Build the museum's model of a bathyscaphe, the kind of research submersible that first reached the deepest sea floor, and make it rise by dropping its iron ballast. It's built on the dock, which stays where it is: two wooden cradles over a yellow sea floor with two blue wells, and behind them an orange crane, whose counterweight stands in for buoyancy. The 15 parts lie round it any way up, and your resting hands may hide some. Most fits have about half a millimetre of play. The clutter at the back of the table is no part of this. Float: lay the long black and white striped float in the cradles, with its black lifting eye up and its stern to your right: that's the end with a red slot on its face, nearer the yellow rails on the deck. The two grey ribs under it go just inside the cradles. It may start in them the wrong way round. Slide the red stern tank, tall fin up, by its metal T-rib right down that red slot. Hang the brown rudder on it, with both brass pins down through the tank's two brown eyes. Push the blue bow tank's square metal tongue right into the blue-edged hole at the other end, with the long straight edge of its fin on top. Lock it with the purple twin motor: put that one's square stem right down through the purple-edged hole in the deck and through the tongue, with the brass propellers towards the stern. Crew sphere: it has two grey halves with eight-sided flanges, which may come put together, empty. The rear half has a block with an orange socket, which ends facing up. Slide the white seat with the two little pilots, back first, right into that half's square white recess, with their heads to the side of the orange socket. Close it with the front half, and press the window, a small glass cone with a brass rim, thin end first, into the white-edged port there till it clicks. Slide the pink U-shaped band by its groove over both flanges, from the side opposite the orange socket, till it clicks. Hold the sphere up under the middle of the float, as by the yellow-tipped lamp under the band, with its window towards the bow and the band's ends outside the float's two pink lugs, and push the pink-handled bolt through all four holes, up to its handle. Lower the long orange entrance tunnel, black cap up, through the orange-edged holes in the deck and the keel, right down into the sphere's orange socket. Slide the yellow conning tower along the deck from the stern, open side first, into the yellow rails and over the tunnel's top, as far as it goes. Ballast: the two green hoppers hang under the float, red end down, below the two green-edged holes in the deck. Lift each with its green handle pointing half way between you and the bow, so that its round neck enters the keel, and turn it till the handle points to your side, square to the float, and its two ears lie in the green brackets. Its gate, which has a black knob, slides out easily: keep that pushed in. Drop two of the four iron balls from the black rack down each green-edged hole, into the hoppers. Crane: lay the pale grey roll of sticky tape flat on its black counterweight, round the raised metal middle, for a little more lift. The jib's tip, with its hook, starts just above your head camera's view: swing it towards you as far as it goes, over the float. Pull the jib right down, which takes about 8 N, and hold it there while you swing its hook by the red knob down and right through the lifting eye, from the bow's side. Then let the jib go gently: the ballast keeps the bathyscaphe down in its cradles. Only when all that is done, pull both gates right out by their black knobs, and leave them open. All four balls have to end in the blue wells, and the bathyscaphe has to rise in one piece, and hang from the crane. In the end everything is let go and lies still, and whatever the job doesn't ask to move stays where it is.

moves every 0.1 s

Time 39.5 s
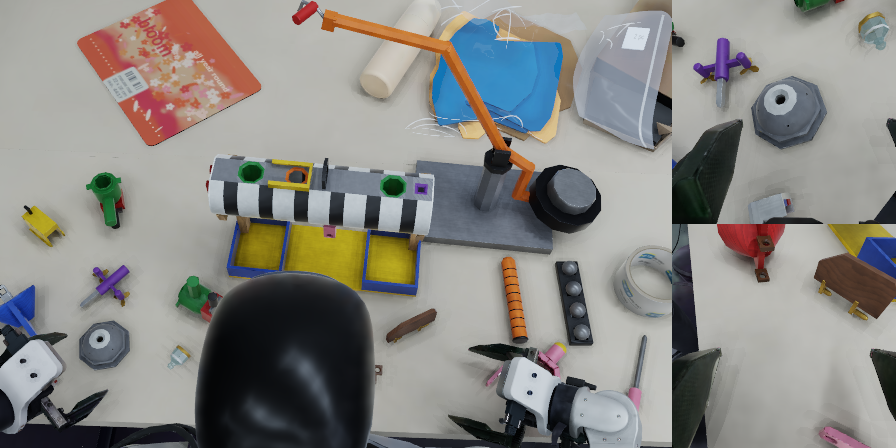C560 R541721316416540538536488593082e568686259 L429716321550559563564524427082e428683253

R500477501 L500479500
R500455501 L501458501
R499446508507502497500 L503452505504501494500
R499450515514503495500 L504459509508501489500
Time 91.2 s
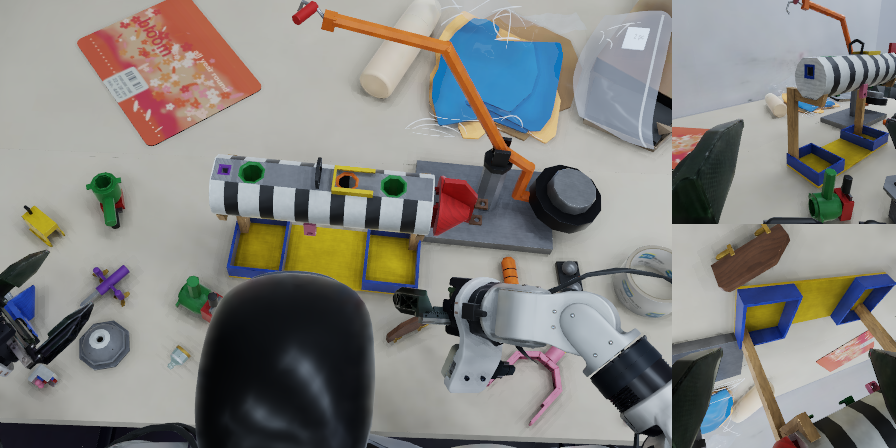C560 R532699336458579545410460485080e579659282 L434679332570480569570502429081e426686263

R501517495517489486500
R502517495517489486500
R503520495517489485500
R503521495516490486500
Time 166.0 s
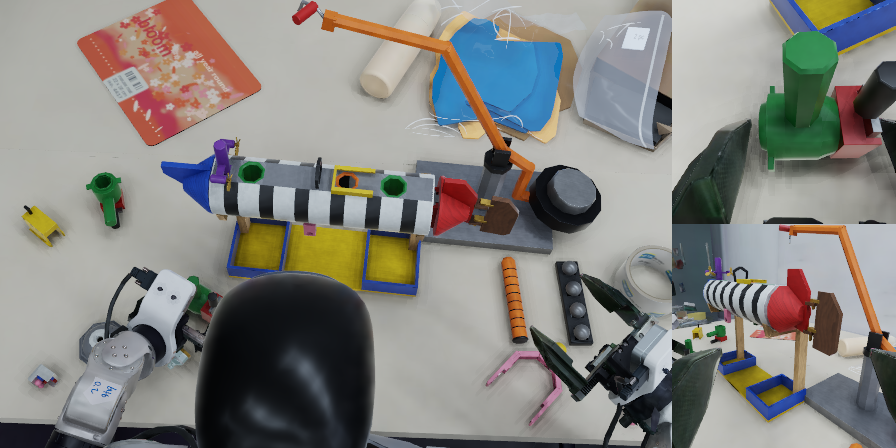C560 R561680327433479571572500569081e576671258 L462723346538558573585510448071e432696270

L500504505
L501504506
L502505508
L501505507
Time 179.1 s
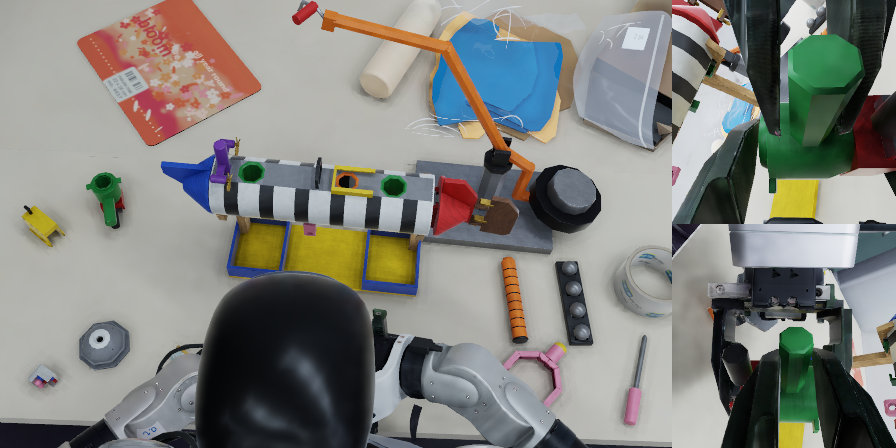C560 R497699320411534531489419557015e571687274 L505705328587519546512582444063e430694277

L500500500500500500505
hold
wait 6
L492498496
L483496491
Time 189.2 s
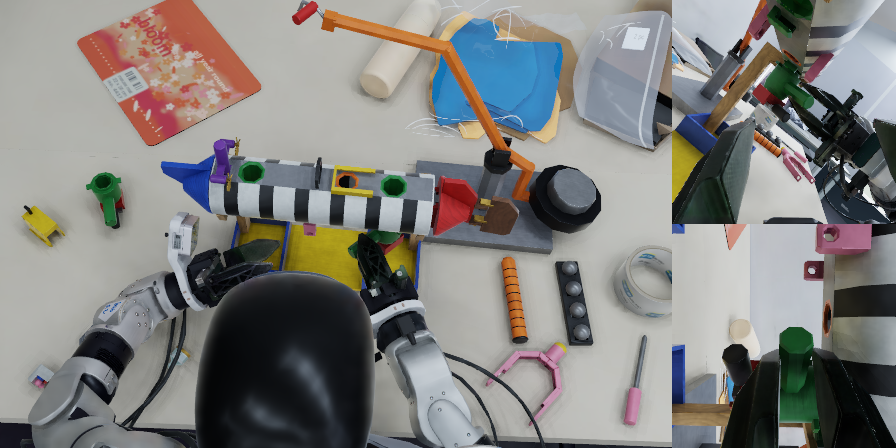C560 R512696355464500593500400500015e552701273 L486695349592467522495436423066e436691299

R502494501
R502494501
R502493501
R502493501
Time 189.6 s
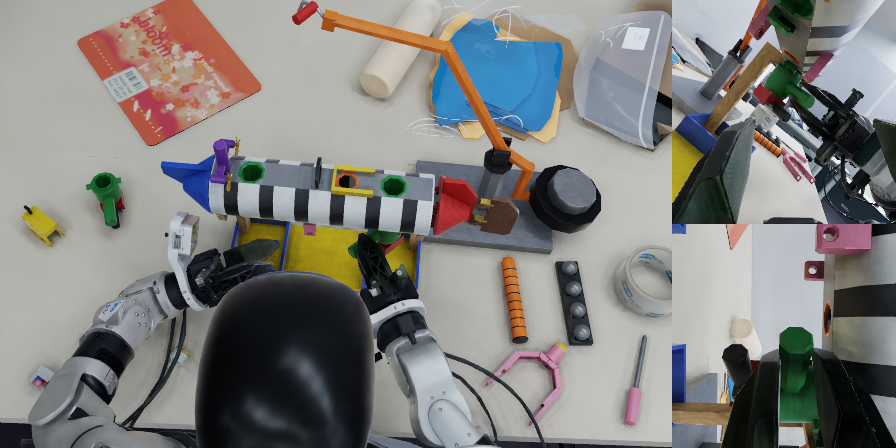C560 R512695355464501593500400501015e552701273 L486695349592467522495436423066e436691299

R502493501
R502494501
R502495501
R501496501
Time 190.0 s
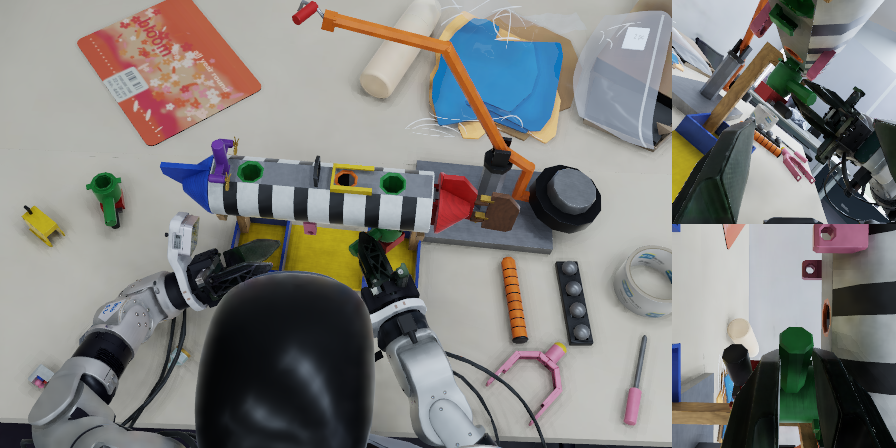C560 R512694355464500593500400500015e553701273 L486695349592467522495436423066e436691299

R501497501
hold
hold
hold
R500499499499498499500
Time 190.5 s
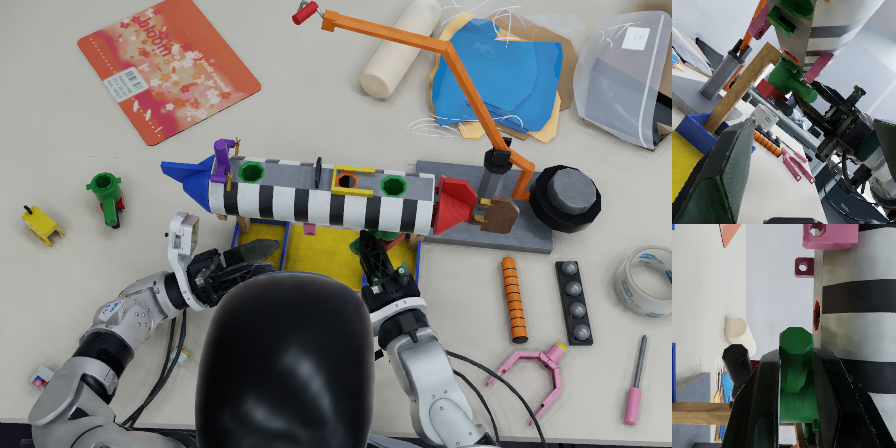C560 R513694355464499593500400499015e553701273 L486695349592467522495436423066e436691299

R500499498499495499500
R500499498499493500500
R500500498499492501500
R501500498500492501500
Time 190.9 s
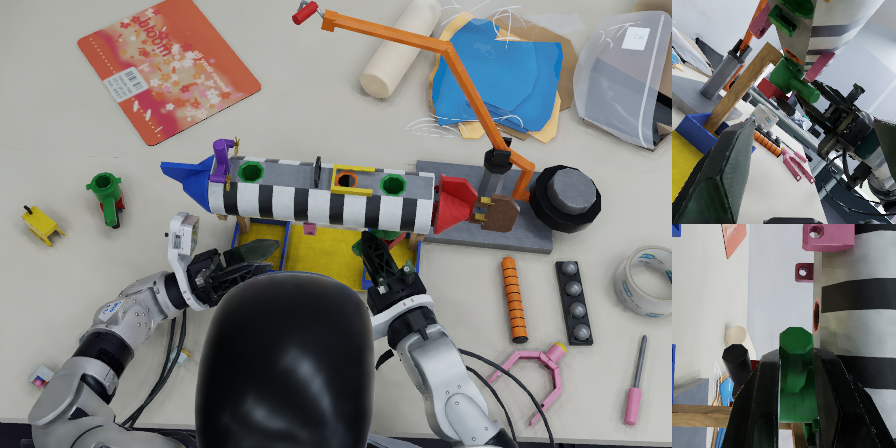C560 R513693354457500590499400500015e557699274 L486695349592467522495436423066e436691299

R501500498500492501500
R502501498500492501500
R502501499499491501500
R502501499499491501500
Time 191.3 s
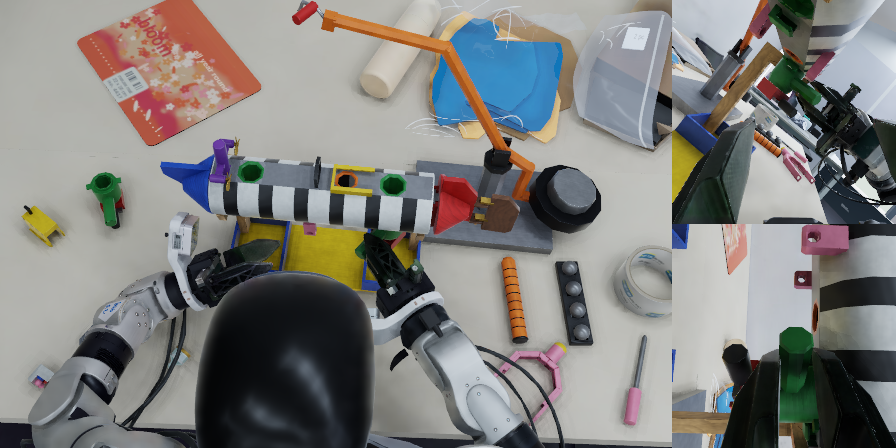C560 R513693354449500586498400499015e561696274 L486695349592467522495436423066e436691299

R502501499499491502500
R502501498499492502500
R502500498499492501500
R503499499500492501500
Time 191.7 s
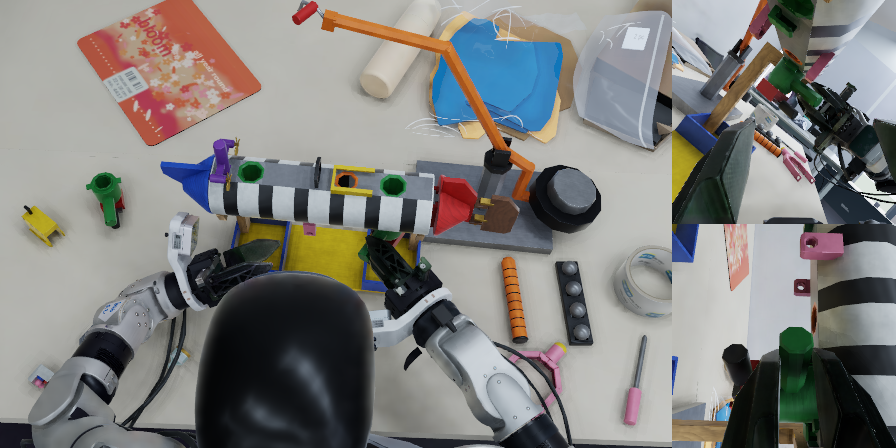C560 R514694353441500581499400500015e565693275 L486695349592467522495436423066e436691299

R503499499500491501500
R503500499499491501500
R503500499499491502500
R504501499499492502500
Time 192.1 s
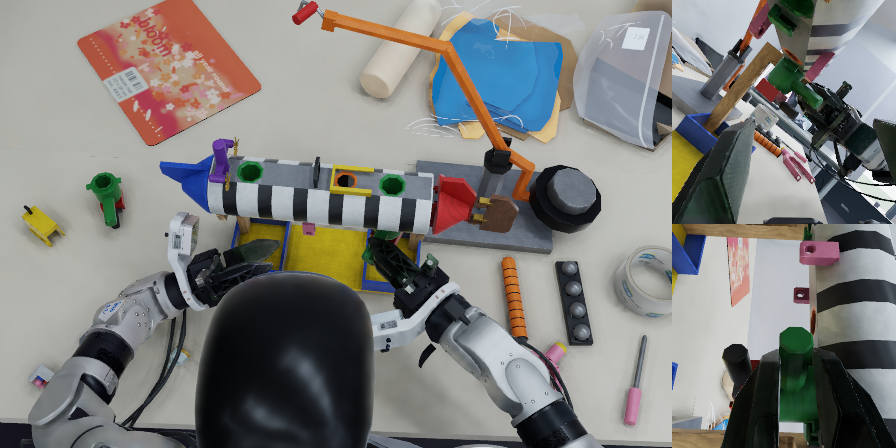C560 R514694352432500573499400499015e568689278 L486695349592467522495436423066e436691299

R504501499499492502500
R504499499499491501500
R504499499499491501500
R504499499499491502500
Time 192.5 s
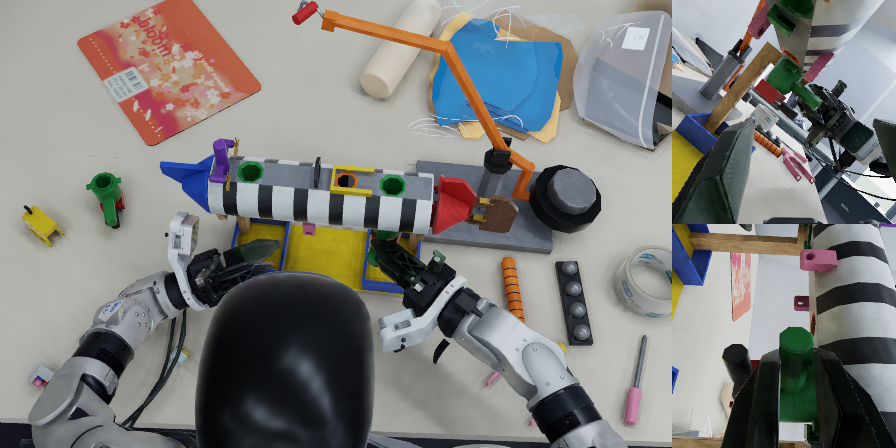C560 R515694352424501565498400499015e570686281 L486695349592467522495436423066e436691299

R504499499499492502500
R504499499499492502500
R504498499498492502500
R504498499498491502500
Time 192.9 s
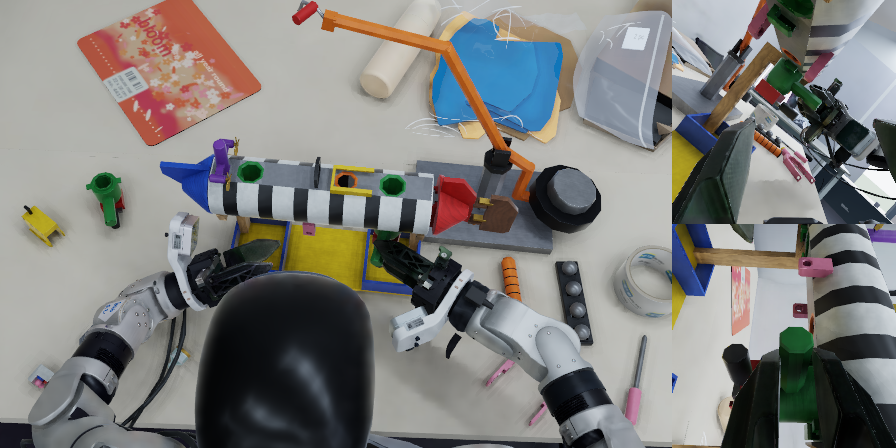C560 R515694352419500558498400498015e571684284 L486695349592467522495436423066e436691299

R504498499498491502500
R504499499498492502500
R505499499499492502500
R505499499499492502500
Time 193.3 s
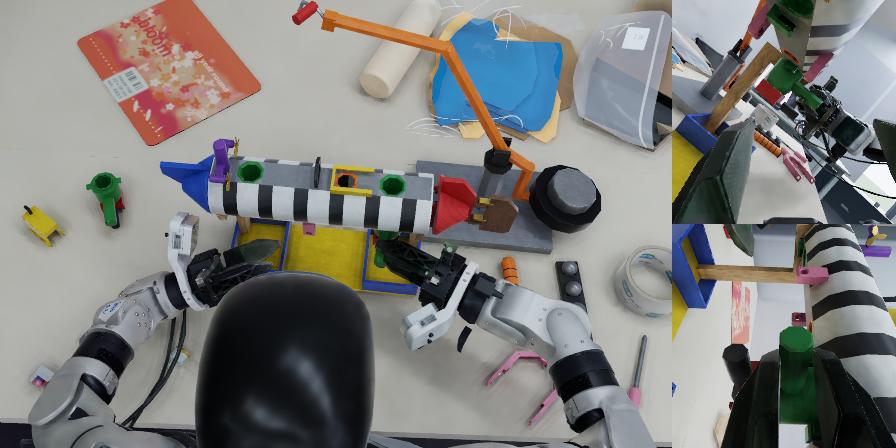C560 R516694351412500548500400499015e571682288 L486695349592467522495436423066e436691299

R505499500499495501500
R504498500
R503498501
R503498501
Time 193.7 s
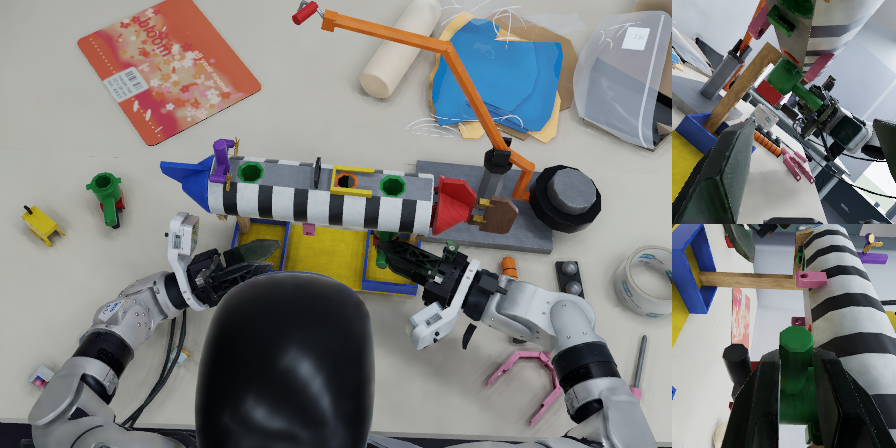C560 R516694351411500545500400499015e571681290 L486695349592467522495436423066e436691299

R503498501
R503498501
R503498501
R503498502
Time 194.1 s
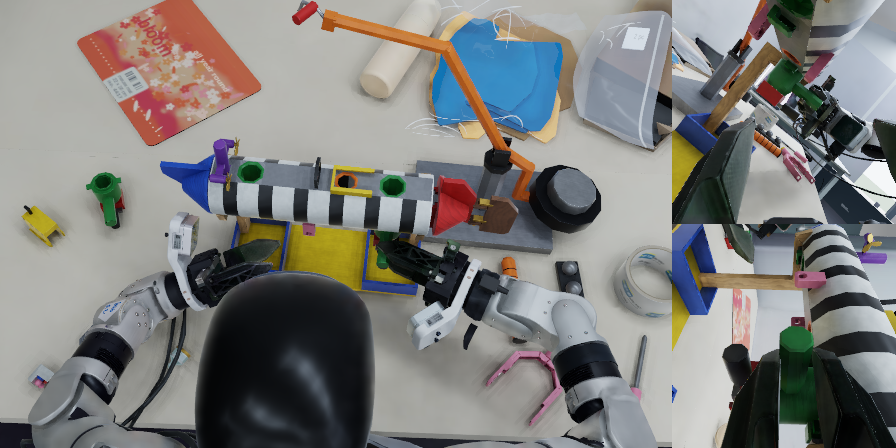C560 R516694351411500545500400500015e571681290 L486695349592467522495436423066e436691299

R502499502
R502499501
R502499502
R502499502500500500514
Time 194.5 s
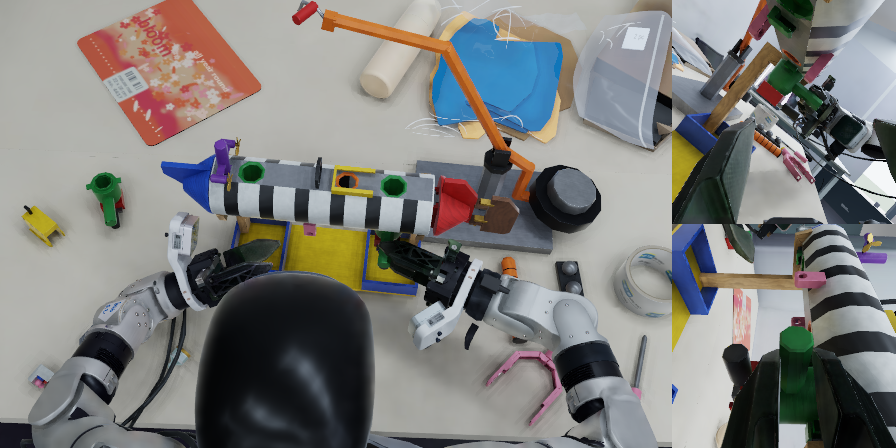C560 R517694351410499545501400500017e571681290 L486695349592467522495436423066e436691299

R501499501500500500513
R501501502500501500508
R500503501
R499502500
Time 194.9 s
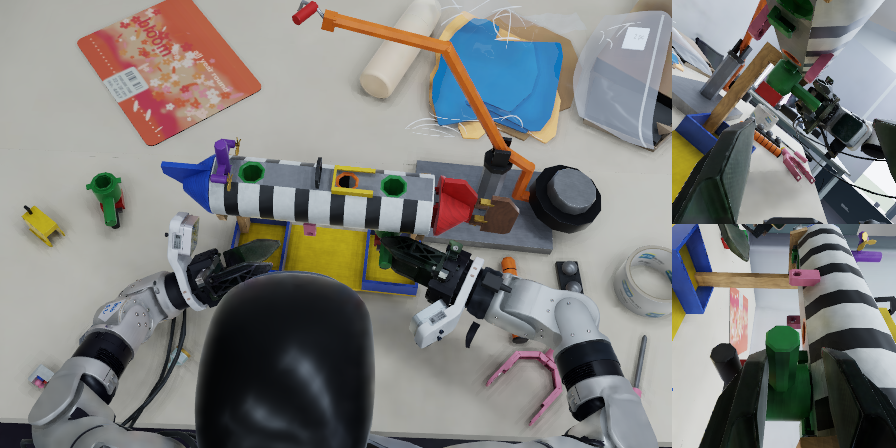C560 R517693351411498545501400499027e571681290 L486695349592467522495436423066e436691299

R499502499
R499502499
R499502499
hold
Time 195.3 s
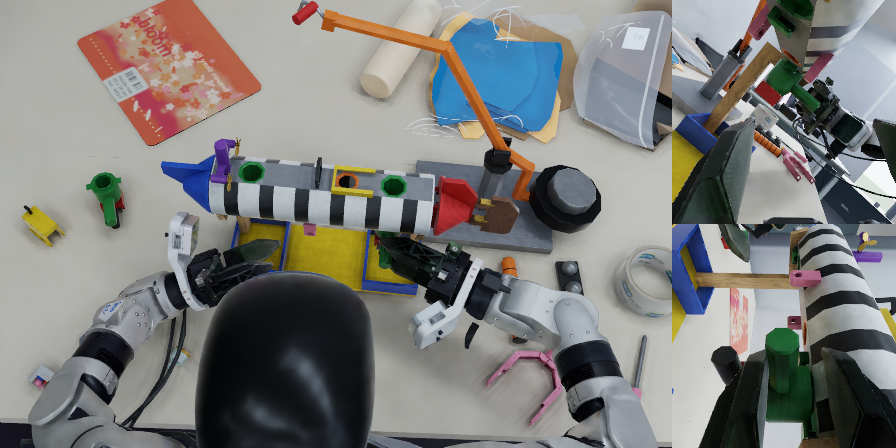C560 R517693351411498545501400499027e571681290 L486695349592467522495436423066e436691299

hold
hold
hold
R505501498 L491495490503498505500
R510501495 L481490480506496509500
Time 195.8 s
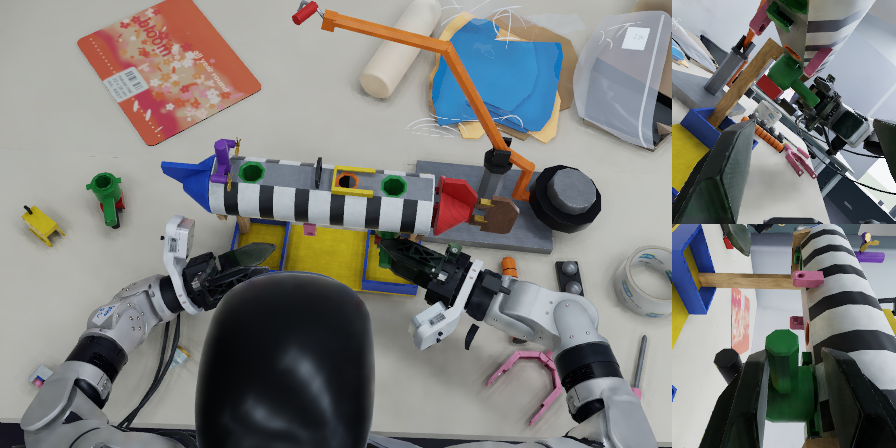C560 R517694350411499545501400500027e571681289 L483696347593472523500437423066e433690296

R514501495 L477483476509495509500
R517498491499502501500 L479479476514495509500
R519496488497504502500 L478480476517495510500
R513492490493509505500 L479483479520495511500
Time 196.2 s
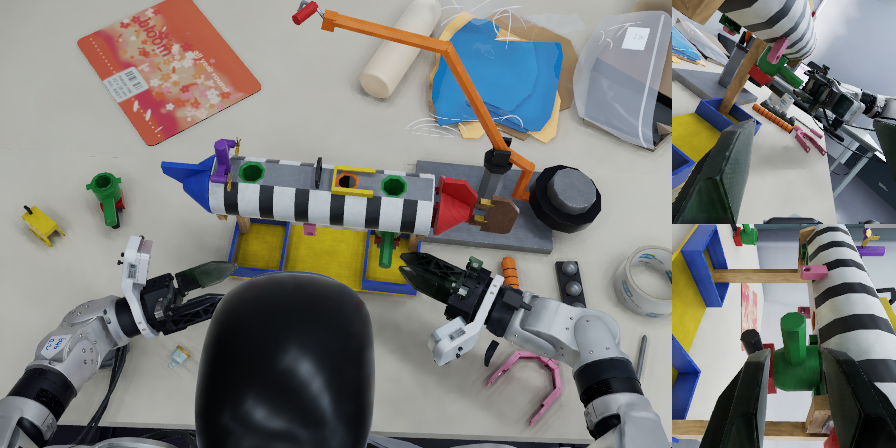C560 R523695347412501547500400503027e574679286 L476692338595480526512446417066e424684286

R506488496491513509500 L481486482522496511500
R503489499489516511500 L482490485523497511500
R503489499489516511500 L483493486523497512500
R503488498488515511500 L484495488523497512500
